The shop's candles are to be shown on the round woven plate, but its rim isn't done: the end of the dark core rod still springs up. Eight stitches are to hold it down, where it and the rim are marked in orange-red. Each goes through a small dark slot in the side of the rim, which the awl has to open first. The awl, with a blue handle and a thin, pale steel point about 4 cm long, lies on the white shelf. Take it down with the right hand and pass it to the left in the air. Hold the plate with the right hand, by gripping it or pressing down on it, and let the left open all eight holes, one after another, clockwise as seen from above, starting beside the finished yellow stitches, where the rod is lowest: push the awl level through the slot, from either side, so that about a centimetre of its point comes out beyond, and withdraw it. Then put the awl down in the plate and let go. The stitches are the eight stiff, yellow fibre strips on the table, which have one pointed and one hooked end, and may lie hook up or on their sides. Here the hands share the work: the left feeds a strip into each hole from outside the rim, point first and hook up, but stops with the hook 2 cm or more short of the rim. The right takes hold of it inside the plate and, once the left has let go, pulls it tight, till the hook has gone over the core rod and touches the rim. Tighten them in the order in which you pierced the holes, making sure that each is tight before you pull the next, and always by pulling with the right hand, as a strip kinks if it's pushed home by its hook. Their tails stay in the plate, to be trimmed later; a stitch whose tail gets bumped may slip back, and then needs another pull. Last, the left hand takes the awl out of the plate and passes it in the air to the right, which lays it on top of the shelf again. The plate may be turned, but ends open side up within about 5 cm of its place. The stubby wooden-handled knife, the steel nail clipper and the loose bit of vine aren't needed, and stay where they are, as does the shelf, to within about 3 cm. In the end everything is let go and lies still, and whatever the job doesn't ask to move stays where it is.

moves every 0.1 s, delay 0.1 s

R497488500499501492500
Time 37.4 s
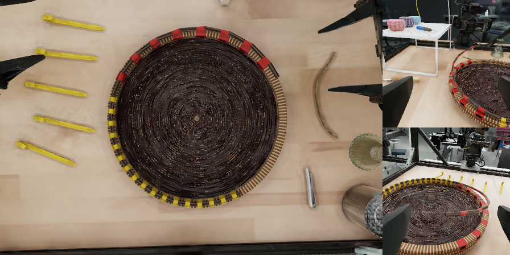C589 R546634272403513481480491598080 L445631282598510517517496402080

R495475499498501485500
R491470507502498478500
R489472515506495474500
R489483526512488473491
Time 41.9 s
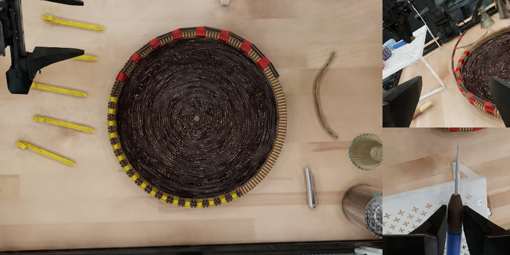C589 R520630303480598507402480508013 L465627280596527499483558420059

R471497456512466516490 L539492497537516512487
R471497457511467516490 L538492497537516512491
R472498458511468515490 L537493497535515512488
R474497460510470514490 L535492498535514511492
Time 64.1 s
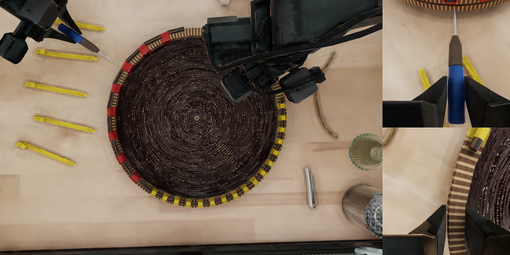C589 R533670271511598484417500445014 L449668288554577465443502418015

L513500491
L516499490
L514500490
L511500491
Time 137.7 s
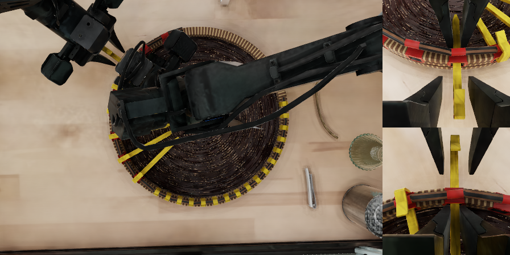C589 R473668273449578537557499582007 L466666277553578465444501417025

R504501497 L500489499
R508501494 L500484498499500499500
R512501491 L505484495
R514501490 L510487492
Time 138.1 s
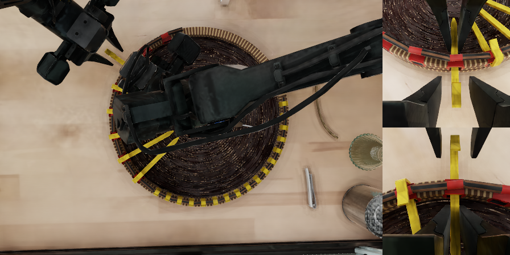C589 R476668271449578536557499582007 L466661276553577465444501417025

R512500492 L514495490
R508500495 L516500488
R504501498 L511506492
L505510497
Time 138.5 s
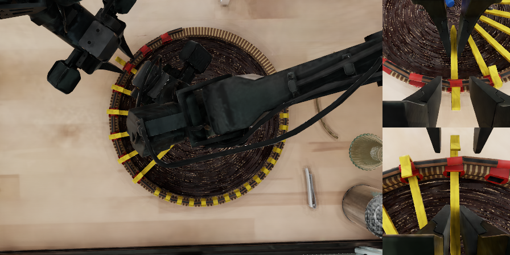C589 R479668268449578536557499582008 L472660272553577464444501417025

L501511500
L500508499
R504500498 L499504500
R507500495 L499502500
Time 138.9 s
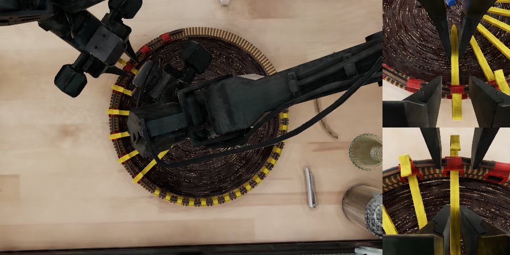C589 R480668268449578536557499582008 L473663272554577465444501417025

R509500493 L499502500
R509500493 L499502500
R506500496 L499502500
R503500498 L498502500
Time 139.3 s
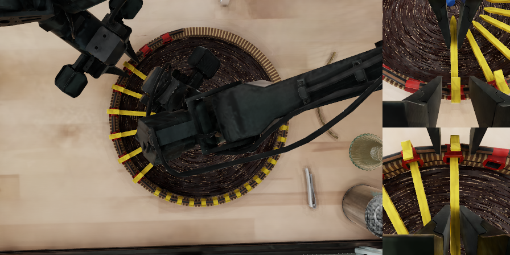C589 R483668266449578537557499582008 L473663272554576464444501417025

R502500498500500500514 L498502501
R502501498500500500508 L498502500
R501499498 L496493502
R500499500 L494485504
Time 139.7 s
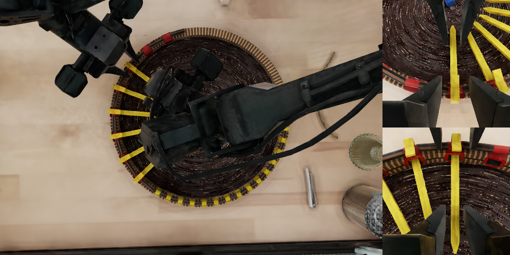C589 R484668265449578537557499582016 L472663272553577464444501417025

R499491500 L484484515
R500486500 L475487525500499498500
R501486505500505500500 L473495537500494499500
R502490510500509500500 L476501545500490499500
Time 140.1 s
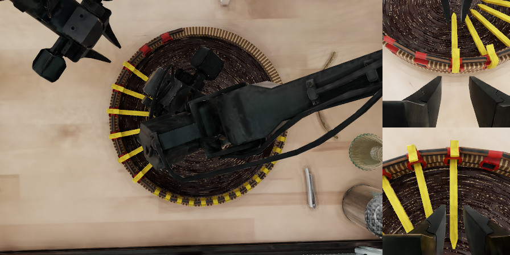C589 R484663266449578537558499581015 L463659281554577466447500415025

R502495515499514500504 L478504550501488499500
R503500518499517499500 L478504551501488499500
R503503515500515499505 L478504553501488499500
R502503512500511500500 L476505556500487499500
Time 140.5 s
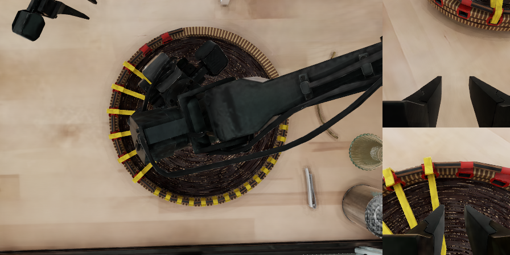C589 R485662272459578547574499567019 L453661302559577477463500407025

R500501506500505500500 L477504555500487499500
L478503552501488499500
L480504549501488499500
L481506547501489499505
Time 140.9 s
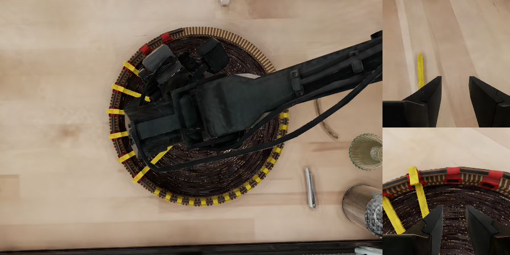C589 R485663274461578549577499564020 L443664322562577487480500402025

L489510529501494499505
L497512513
L502507503
L502501502
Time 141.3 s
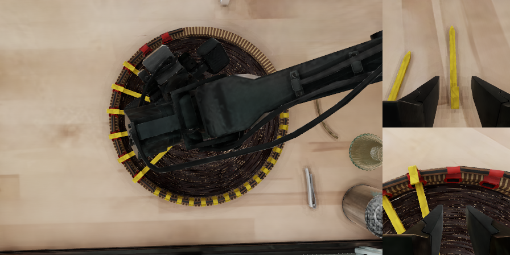C589 R485663274461578549577499564020 L440668329563577491486500401029

L502498501
L501498501
L501498501
L501498502
L501499502
L501499501
hold
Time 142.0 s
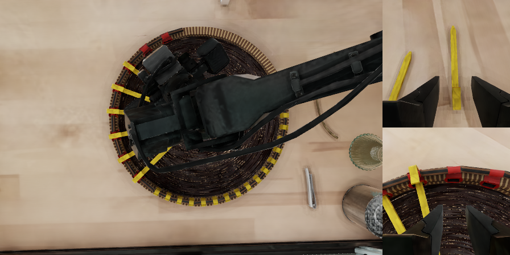C589 R485663274461578549577499564020 L440668330564577491486501401029

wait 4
L502508499500499500500
L503515499500498500500
L502518498499498501493
L500515499499499501493
